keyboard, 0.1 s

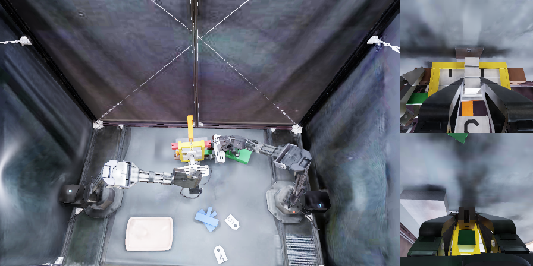R 43 1186 470, -50 87 -3, 9 2 -100, 25. L -37 1160 415, -3 78 63, -100 0 -6, 18. Camera 1236, 0 89 45, 100 0 0

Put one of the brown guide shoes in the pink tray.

R> x8 L> x9
